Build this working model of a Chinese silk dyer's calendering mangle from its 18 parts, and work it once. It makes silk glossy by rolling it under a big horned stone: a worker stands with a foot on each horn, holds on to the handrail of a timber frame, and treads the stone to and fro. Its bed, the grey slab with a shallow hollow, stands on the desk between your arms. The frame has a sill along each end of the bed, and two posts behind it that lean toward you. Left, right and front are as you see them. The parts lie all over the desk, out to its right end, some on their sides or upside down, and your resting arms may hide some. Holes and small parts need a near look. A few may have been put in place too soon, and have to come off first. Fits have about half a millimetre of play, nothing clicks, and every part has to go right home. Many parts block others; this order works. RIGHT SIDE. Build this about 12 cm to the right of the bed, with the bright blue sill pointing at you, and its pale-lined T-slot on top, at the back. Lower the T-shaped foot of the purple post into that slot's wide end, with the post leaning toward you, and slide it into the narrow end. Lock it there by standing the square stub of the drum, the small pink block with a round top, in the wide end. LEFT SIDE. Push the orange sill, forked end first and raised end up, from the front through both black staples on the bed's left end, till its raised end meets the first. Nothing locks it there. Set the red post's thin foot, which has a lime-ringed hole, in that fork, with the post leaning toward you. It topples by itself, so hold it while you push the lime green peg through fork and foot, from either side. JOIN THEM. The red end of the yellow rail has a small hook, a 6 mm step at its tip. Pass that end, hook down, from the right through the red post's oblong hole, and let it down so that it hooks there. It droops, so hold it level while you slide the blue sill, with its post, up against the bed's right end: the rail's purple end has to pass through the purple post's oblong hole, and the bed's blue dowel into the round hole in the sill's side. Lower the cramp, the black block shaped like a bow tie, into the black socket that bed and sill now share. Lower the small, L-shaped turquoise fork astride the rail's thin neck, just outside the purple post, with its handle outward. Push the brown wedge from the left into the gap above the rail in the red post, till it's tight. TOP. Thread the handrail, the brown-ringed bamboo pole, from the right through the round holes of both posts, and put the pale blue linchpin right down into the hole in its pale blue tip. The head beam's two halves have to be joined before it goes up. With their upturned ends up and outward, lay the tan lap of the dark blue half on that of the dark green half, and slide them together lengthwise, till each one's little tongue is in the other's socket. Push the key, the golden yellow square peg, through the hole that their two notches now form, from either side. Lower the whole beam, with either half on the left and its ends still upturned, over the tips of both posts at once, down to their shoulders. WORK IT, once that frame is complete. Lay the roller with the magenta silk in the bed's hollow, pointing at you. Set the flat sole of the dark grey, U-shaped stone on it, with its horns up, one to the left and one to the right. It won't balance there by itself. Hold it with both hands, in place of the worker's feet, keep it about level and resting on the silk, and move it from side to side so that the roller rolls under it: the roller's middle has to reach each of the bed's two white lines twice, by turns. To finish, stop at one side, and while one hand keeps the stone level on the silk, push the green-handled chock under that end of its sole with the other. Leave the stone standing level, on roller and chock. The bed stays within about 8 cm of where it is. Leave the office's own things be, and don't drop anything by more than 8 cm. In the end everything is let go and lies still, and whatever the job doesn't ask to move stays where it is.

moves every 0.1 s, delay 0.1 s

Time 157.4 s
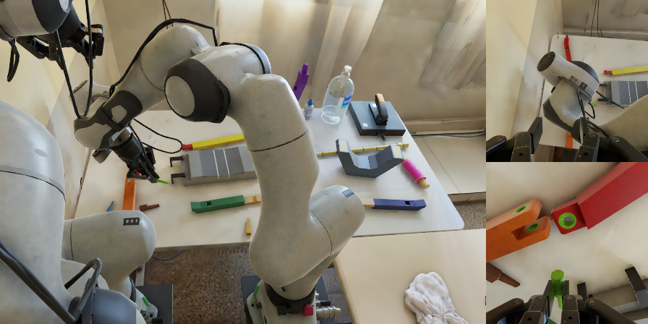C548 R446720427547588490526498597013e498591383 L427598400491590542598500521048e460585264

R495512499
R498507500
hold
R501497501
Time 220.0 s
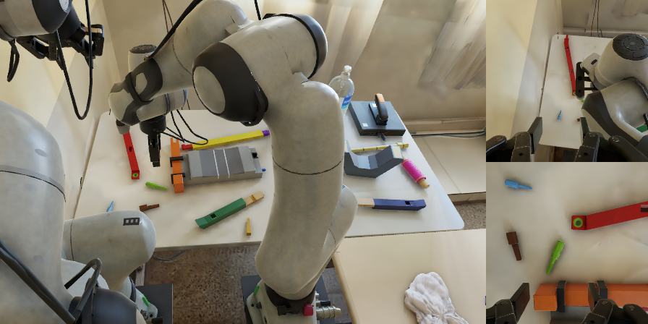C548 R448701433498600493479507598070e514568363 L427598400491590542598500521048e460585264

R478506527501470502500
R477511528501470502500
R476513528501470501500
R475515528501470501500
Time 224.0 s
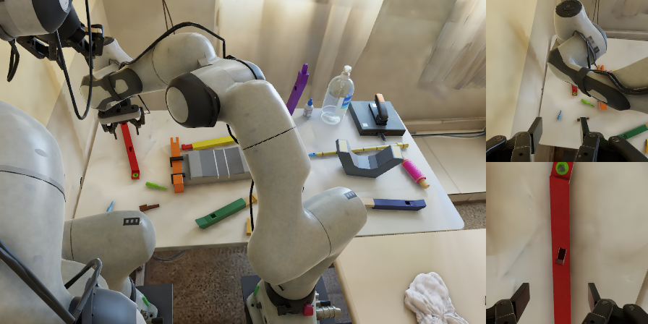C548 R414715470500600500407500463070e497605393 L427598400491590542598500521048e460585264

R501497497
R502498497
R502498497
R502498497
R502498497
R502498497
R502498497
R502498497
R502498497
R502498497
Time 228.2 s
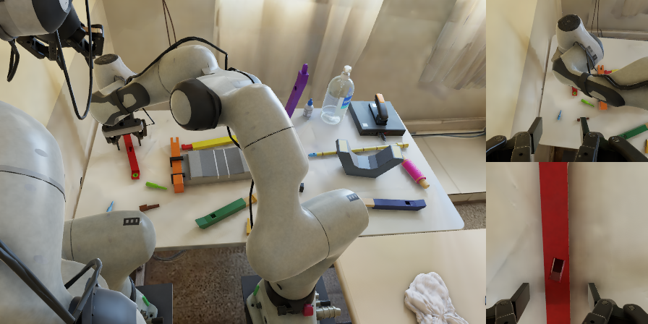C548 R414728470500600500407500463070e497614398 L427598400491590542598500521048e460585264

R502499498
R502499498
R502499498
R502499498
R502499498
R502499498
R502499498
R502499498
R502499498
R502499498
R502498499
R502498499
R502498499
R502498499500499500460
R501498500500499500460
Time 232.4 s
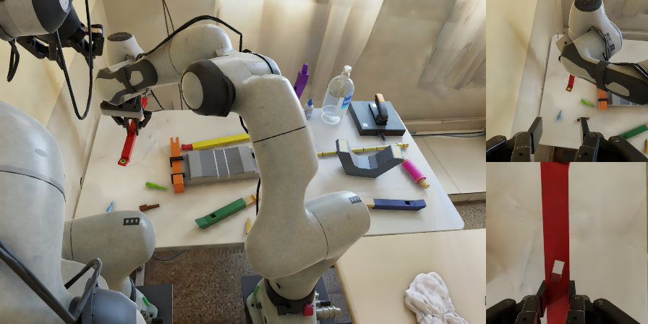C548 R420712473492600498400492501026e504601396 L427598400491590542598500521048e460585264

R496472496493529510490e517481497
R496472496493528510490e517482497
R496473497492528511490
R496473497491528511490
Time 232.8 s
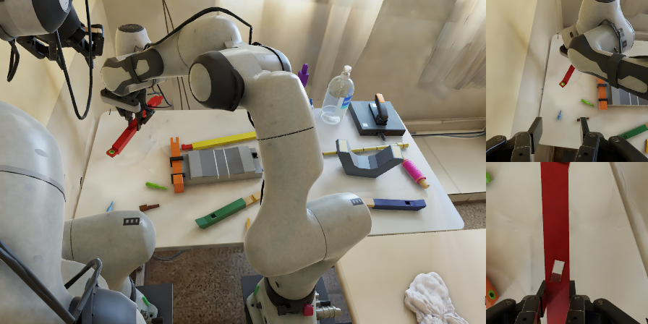C548 R422706473485599496405487529026e509596395 L427598400491590542598500521048e460585264

R496472498491528511490
R495471498491528510490
R494470498490528510490
R494470498490528510490
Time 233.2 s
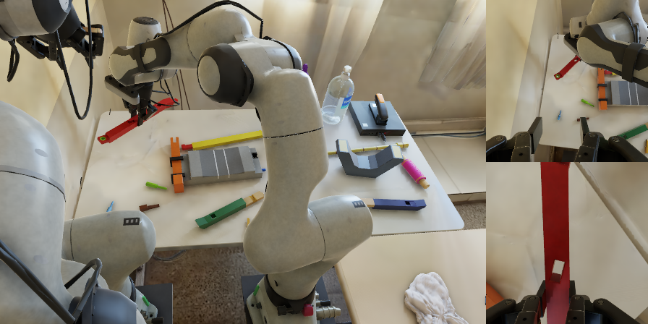C548 R424700474477597494417484554026e513592395 L427598400491590542598500521048e460585264

R494470499489528510490
R495470499489528510490
R495470500489527509490
R495470500488527509490
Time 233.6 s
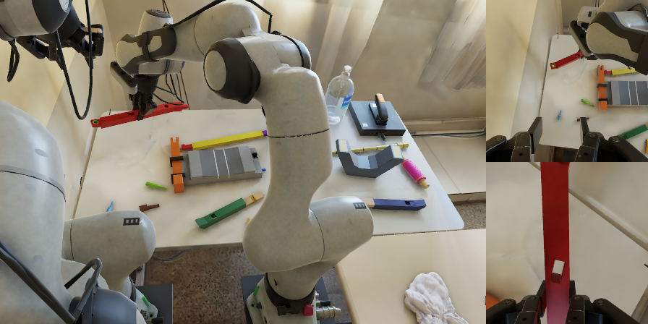C548 R426694475470595492436486575026e516589393 L427598400491590542598500521048e460585264

R494470500488527509490
R495469499487527509490
R495469499486526509490
R496469499485526509490
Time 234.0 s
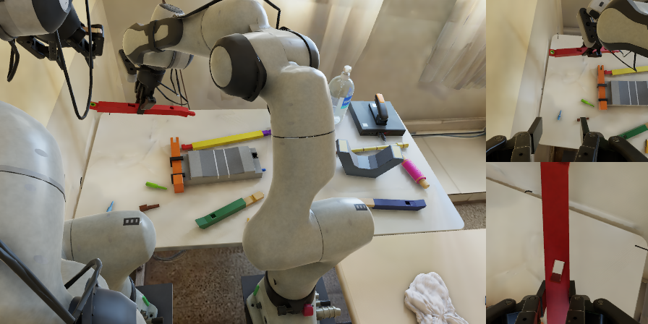C548 R427689476462592491458492591026e519586392 L427598400491590542598500521048e460585264

R496470498485526509490
R496470498484525509490
R496471497484525508490
R496472497484524508490
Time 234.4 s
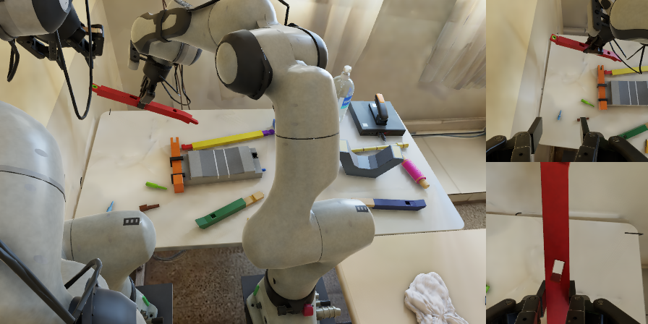C548 R429683477454588489483503598026e522583391 L427598400491590542598500521048e460585264

R494476497487518507490
R494478497488516507490
R493479497488515507490
R493479497488515507490
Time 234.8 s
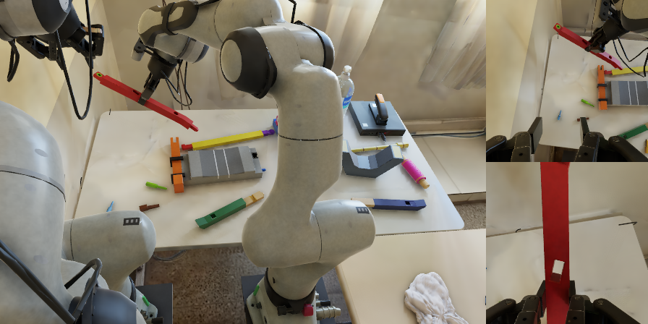C548 R431680477449585488500514599026e524581390 L427598400491590542598500521048e460585264

R494478498487516508490
R495477498486517508490
R495478498487516508490
R494480498491511506490
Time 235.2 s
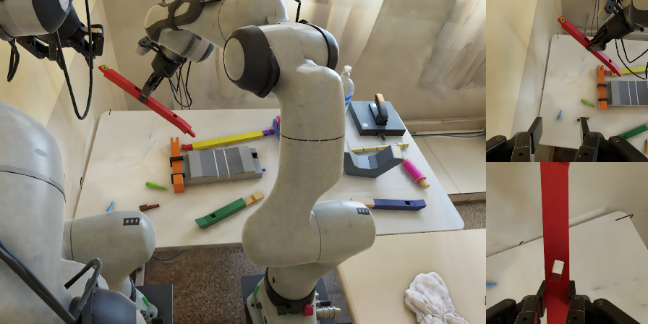C548 R432678477444582486514526596026e525581389 L427598400491590542598500521048e460585264

R491482498494507505490
R489483497496504505490
R487484497497503505490
R488485498498503505490
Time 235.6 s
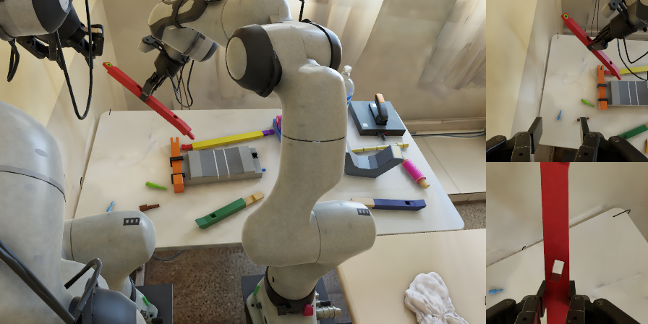C548 R433677477443581486519530593026e526580389 L427598400491590542598500521048e460585264

R489485499498503505490
R491487499499502504490
R495491500
R498495500
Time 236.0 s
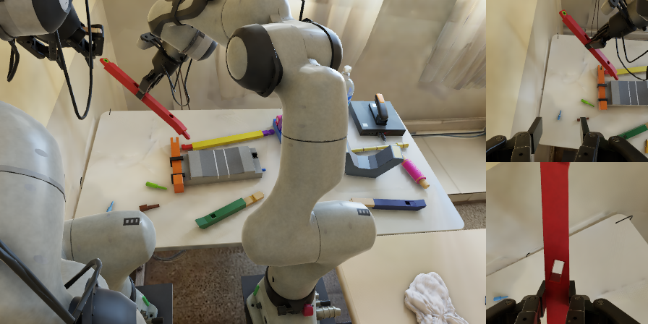C548 R431674476440579486520532593026e526579388 L427598400491590542598500521048e460585264

hold
hold
hold
hold
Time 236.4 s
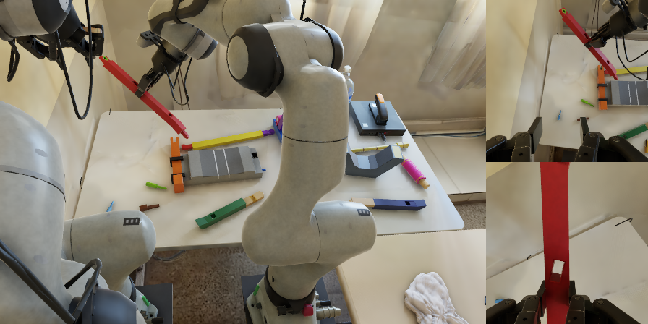C548 R430673476439578486520532592026e527579388 L427598400491590542598500521048e460585264

hold
R502498501494506501490
R504495501489512503490
R507494501485516504490
R510494500483518504490
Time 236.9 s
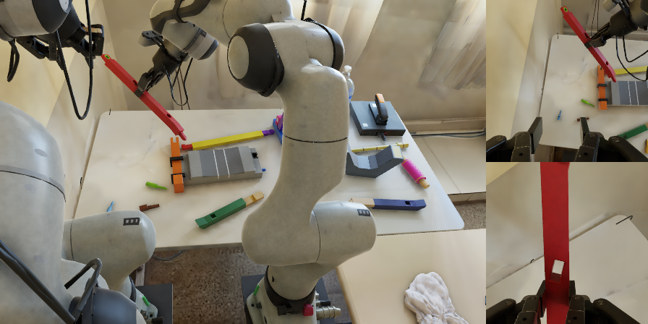C548 R430672476436576485526539588026e527579388 L427598400491590542598500521048e460585264

R511494499481518504490
R510495498481518504490
R510496497480518504490
R509497497480518504490
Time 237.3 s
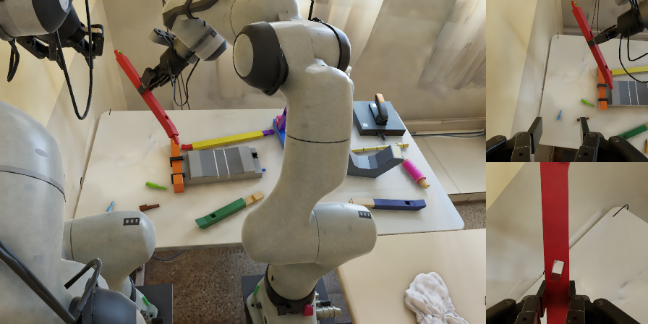C548 R433671476429569484539556573026e530579388 L427598400491590542598500521048e460585264

R510498496479517504490
R510499496479517504490
R510500495478516504490
R510501495478516504490
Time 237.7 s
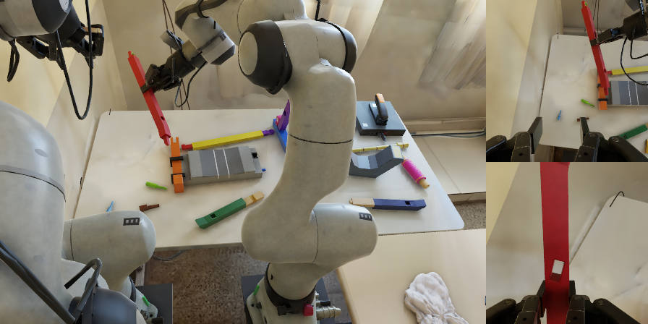C548 R436670476423561483547572551026e532578388 L427598400491590542598500521048e460585264

R510502495478515504490
R511503495478514504490
R511503495477514504490
R511504495477513504490
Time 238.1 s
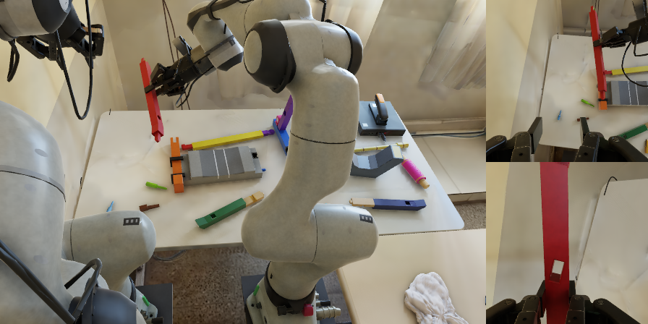C548 R439671474417553482549584525026e534578389 L427598400491590542598500521048e460585264

R510504496476513504490 L501511502499497498510
R510505496476512504490 L503522505498494496510
R508506497478510504490 L504536509496491493510
R507507498480509504490 L505546513495489492500
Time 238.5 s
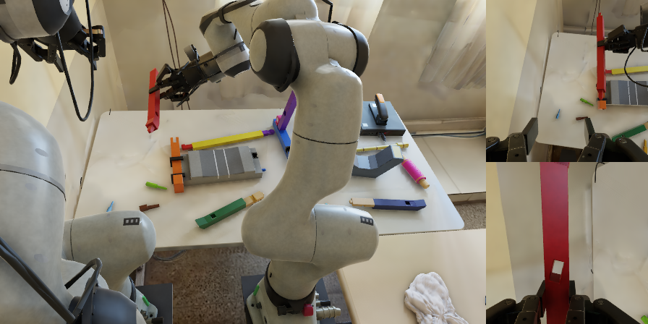C548 R442671472412545482546589498026e537578389 L428601400492591541597498524058e460585264

R506507500481508503490 L504550516495488491500
R503507501487505502490 L501538514496491494500
R503508502487505502490 L500537515496490494500
R503508503486505503490 L500538515495489494500
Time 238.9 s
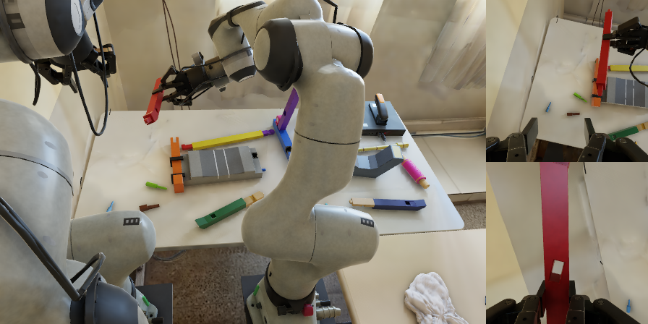C548 R444671471410539482543588479026e539578389 L430614402496593536594491532058e461584266

R504510502484506504490 L501544517495487493500
R503510503487504503490 L499535515495490495500
R504511503487504503490 L498537515495490495500
R504510503485504503490 L499539515495489494500
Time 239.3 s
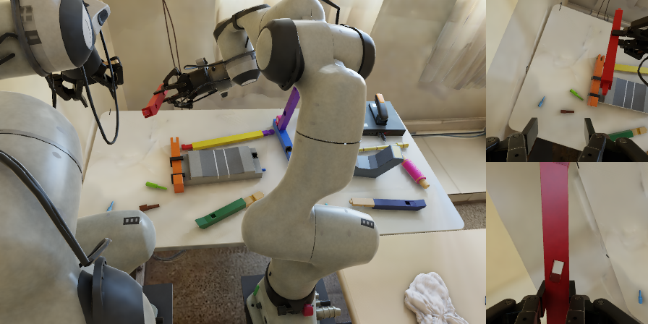C548 R445671470408534481539586466026e540579390 L431624405499595532590487541058e461581268

R504510503483505503490 L500545517494487493500
R503510503487504503490 L499536514495490495500
R504510503487503503490 L499538514494490495500
R504510502485503503490 L500539515494489495500
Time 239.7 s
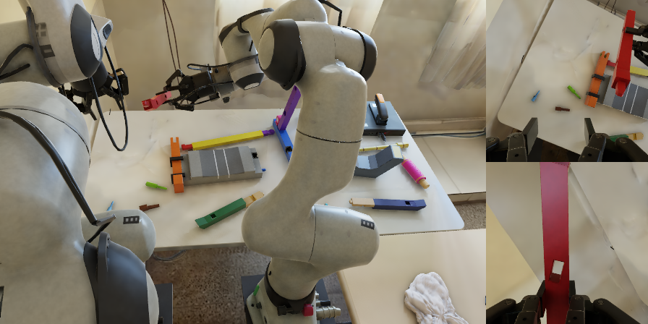C548 R447672470406529481535581453026e541580391 L432635408502596528585484550058e461577273

R505510502483504503490 L501545516494487494500
R504510503487503503490 L499536514495490496500
R504511503486503503490 L499538514494490495500
R504511502485503503490 L500540514494489495500
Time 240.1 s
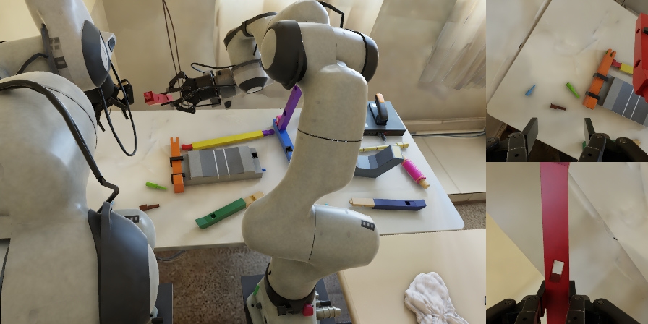C548 R448672469405524481531575441026e542581393 L433646411505597523579482559058e461573279

R505511502483503503490 L501545516493487494500
R504511502487503503490 L500537513494490496500
R504511502486502503490 L500539513493490495500
R505511502484502503490 L500541515493489495500
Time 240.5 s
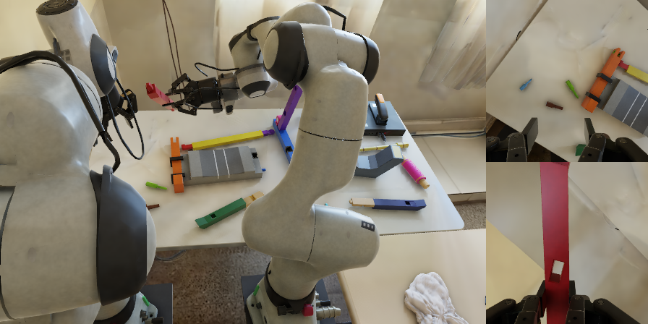C548 R449673469404519481527567431026e544583394 L434657413507598519571482568058e459568287

R505511501482502503490 L501547516493488494500
R504510503486502503490 L500538513494491496500
R504511503486502503490 L501540513493491496500
R504511502485502503490 L502542514493489495500
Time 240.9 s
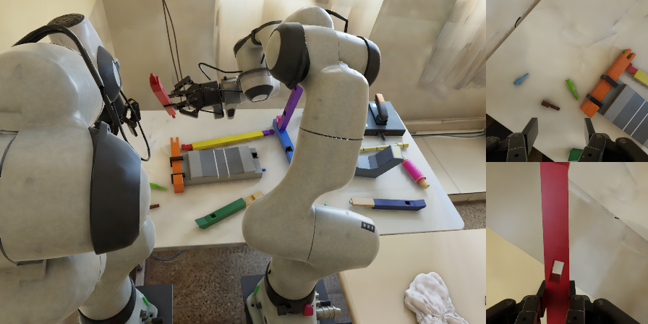C548 R451673468403514481524557421026e545584395 L435668416510598514564482575058e457563297

R505511501482502503490 L503546516492487495500
R504511501486501502490 L502536514494491496500
R505512501486501503490 L503539515493491495500
R505512501484501503490 L503541517493490495500
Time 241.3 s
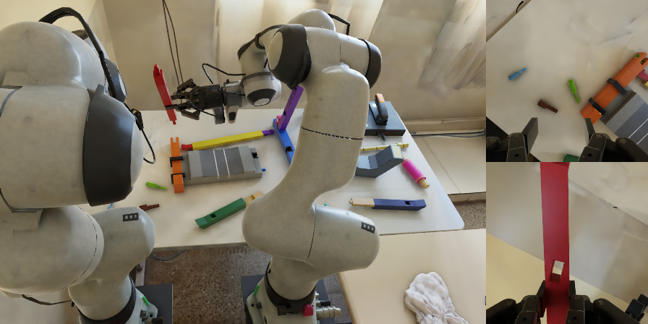C548 R452674468402509481521546414026e547586397 L436679418512599510555485582058e453560308

R505512501482501503490 L504546519492488494500
R504512501486500503490 L504536517493491495500
R503517502489500502490 L505539517492490495500
R502521502490500502490 L505542519492489495500
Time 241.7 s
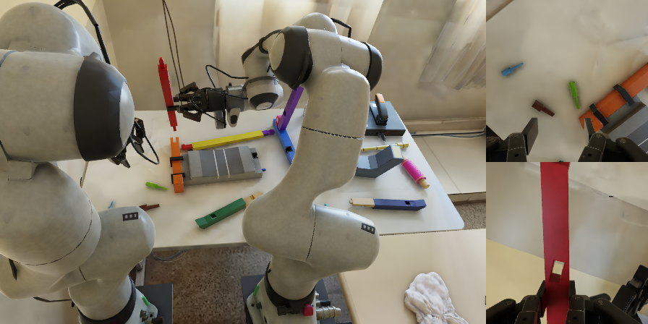C548 R454674467402504481519534408026e548588398 L437689420515599505547488588058e449558321

R502524503490500502490 L505544519492489495500
R501522503492500502490 L504538516493491495500
R500517505494500502490 L503536515494492496500
R499513506496500501490 L503531514495493497500
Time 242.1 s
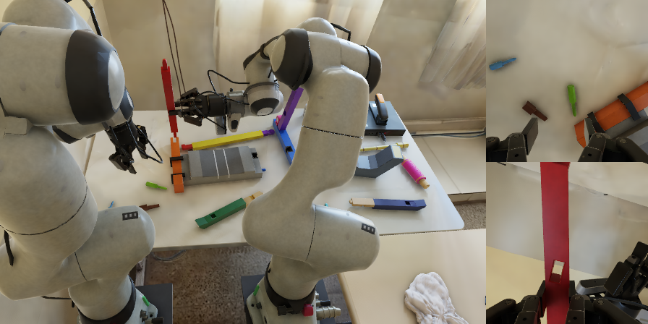C548 R455678466402501481518528406026e549590400 L438700423519598500537493593058e443559334

R499510506497499501490 L502528513495494497500
R499508506 L502524511495495498500
R499508506 L501521510496496498500
R499509505 L500519509496497499500
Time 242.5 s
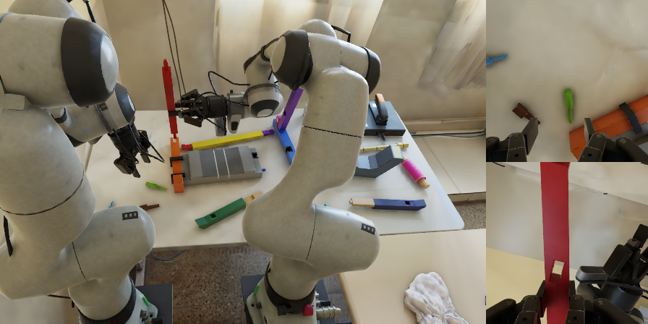C548 R455679467402500482518526405026e549591401 L439706425522598498531495595058e439560342

R499509503 L499517507497497499500
R498507500 L499517507497497500500
R498504498 L498516506497498500500
R498501497 L498516506497498500500
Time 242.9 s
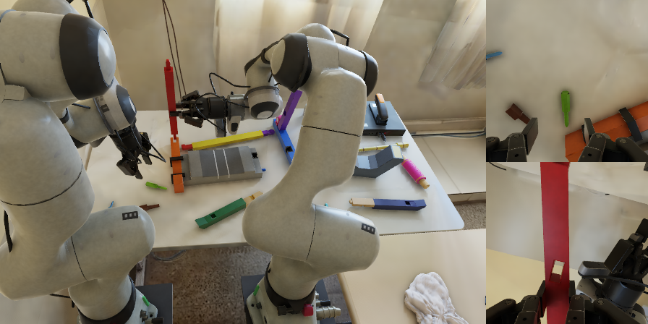C548 R455681468402498482517524405026e549594403 L440710427523597496527497596058e437562347

R499499497 L498514505
R501498497 L498511505
R502499497 L497509504
R503500497 L497507503
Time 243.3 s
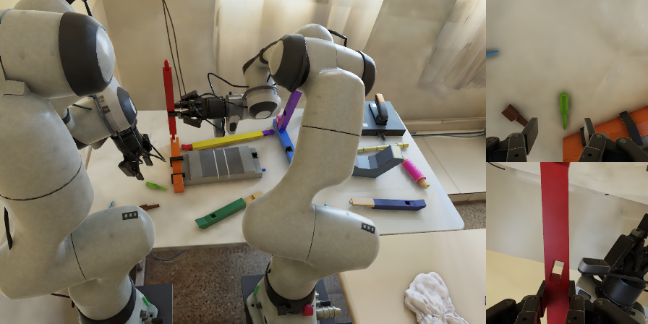C548 R454681468402498481518525405026e549594403 L440712427524597496526498597058e436563349

R503499496 L497507503
R502499497 L497507502
R501498497 L497506503
R501498498 L499505502
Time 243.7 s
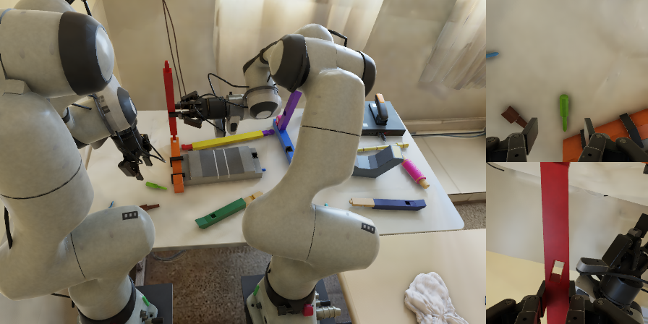C548 R454682468402499481519525405026e549594403 L439712428523597495526499597058e435563350

R501498498 L500503502
R501498498
R501499498
R501500498
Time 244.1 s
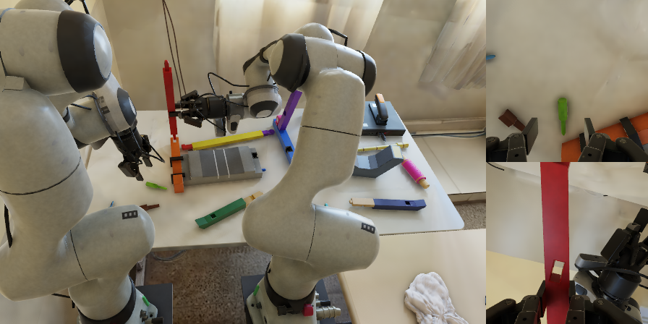C548 R454681468402499480519525405026e549594403 L439714428523597494526500597058e434564352

R501501498 L500498499
L499498498
L499498498
L499498498
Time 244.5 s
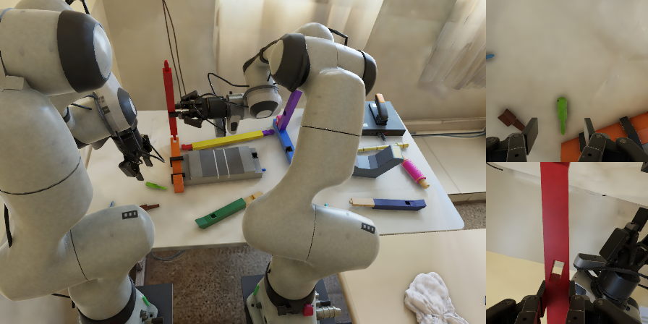C548 R455681467402500480519525405026e549594403 L439714428523597494526500597058e434564352

L499498498
L500498498
L500498498
L500498498
L500498498
L500498498
L500498498
L500498498
L500499498
L500499498
L500500498
hold
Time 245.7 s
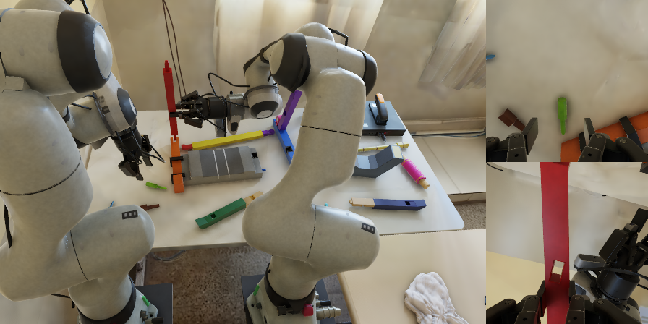C548 R455681467402500480519525405026e549594403 L439713428523597494526499597058e434564352

hold
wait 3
L502510499
L504519499
L506525498
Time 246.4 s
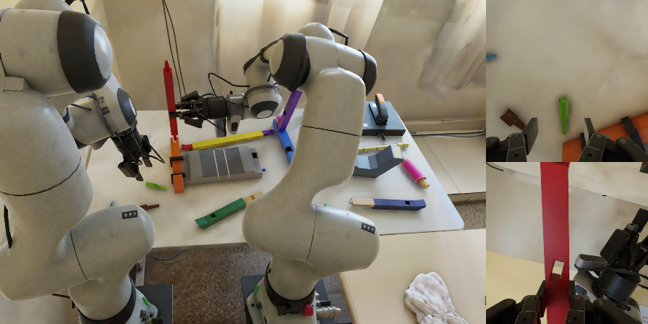C548 R455681467402500480519525405026e549594403 L439714428523597494526499597058e435564352

L507525500
L508526502
L508526504
L508524504
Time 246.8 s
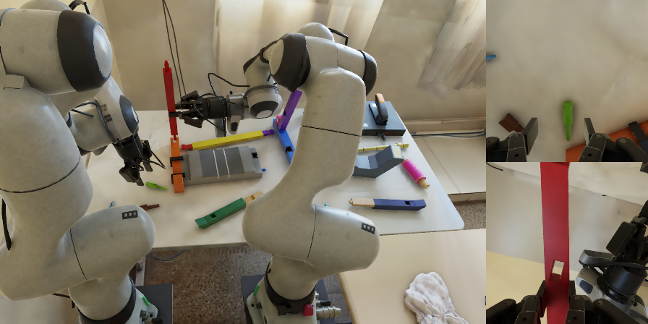C548 R455681467402500480519525405026e549594403 L439718426522597495526499597058e434564353

L508523504
L508521504
L507520505
L507520505
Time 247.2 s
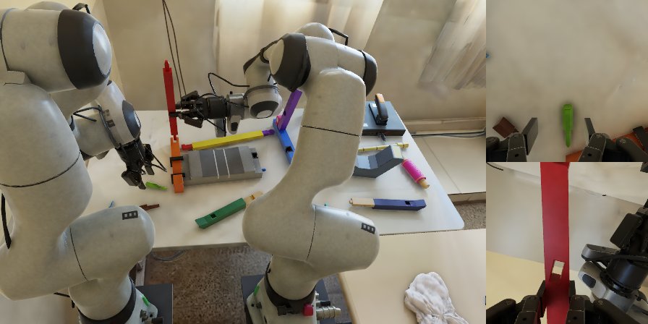C548 R455681467402500480519525405026e549594403 L440721426522597495526499597058e433566356

L507520505
L506517505
L506515505
L505512505
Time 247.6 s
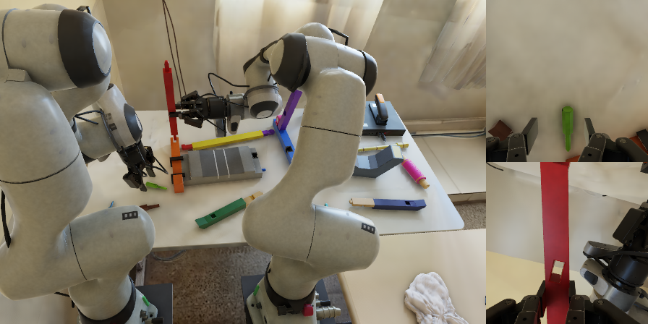C548 R455681467402500480519525405026e549594403 L441724426522597495526499597058e432567358

L504511506
L504511506
L504511506
L504510506
L503508506
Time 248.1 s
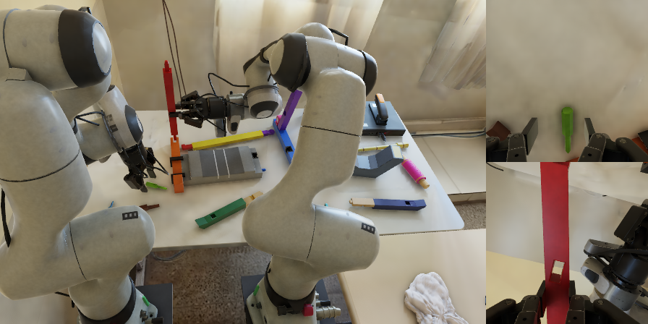C548 R455681467402500480519525405026e549594403 L442725426522597495526499597058e432567360

L501505505
L499502503
L498499501
L498497499
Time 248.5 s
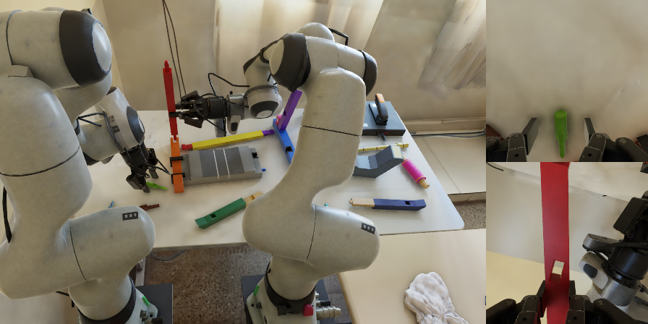C548 R455681467402500480519525405026e549594403 L443727427523597494526500597058e431569362

L499497498
L500497498
L500497498
L500497498
L499497498
L499497498
L499497498
L499497498
L499497498
L500497498
L500498497
L500498496
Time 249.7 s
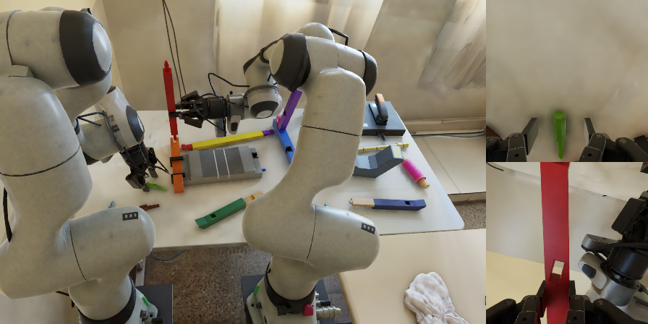C548 R455681467402500480519525405026e549594403 L442727428523597495526499597058e431569362

L501499496
L501500497499500499460
L501500499500500499460
L500500500500500499460
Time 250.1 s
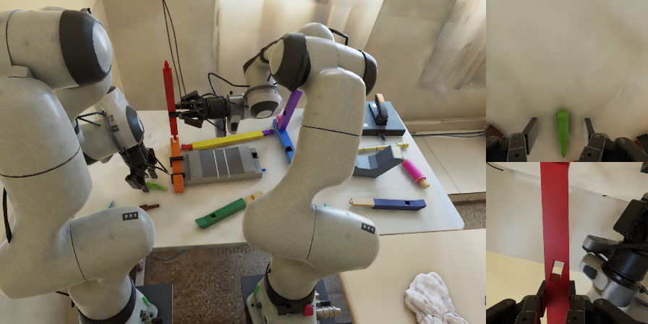C548 R455681467402500480519525405026e549594403 L442727427523597494526500596049e431569362

L500500501500499499460
L500500501500499499473
L500500501500499499484
L500500501500500500486
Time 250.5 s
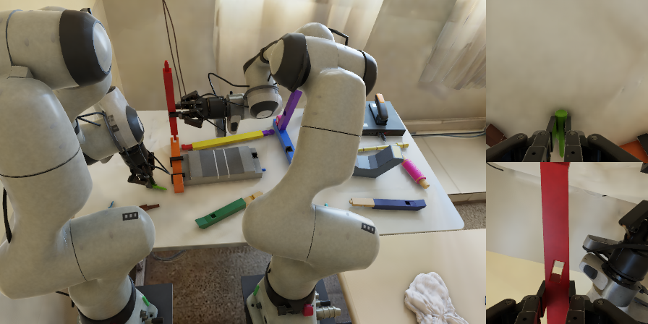C548 R455681467402500480519525405026e549594403 L442727427523597494526500596013e431569362

L500500501500500500486
L500500501500500500486
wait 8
L500497501
L500494501
L499481504500499500490
L498469508500498500490
L495472522500493500490
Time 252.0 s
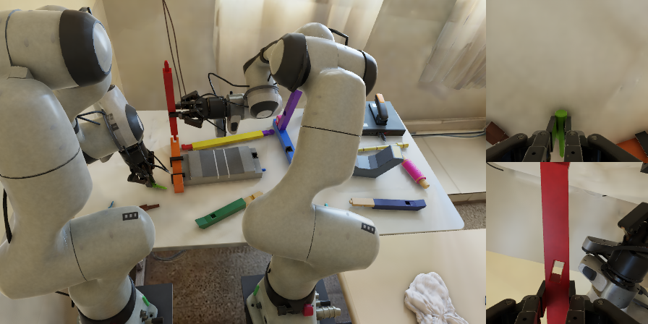C548 R455681467402500480519525405026e549594403 L442725427524597494526500596013e431568361

L492479533500489500490
L490492542500486500490
L489503547499485500490
L491510539498487500490
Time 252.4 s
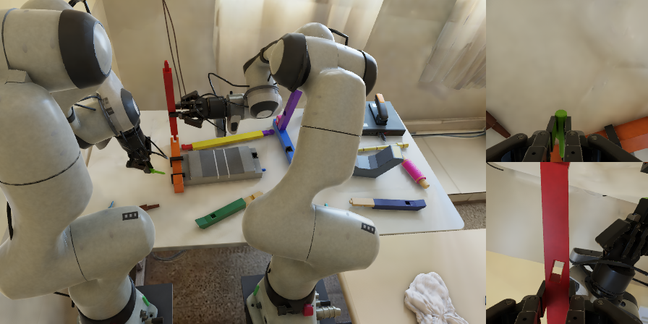C548 R455681467402500480519525405026e549594403 L440716436524597498518498598013e432566358

L492516541497487500490
L492520544497487500490
L492520549497486500490
L491520553497486500490
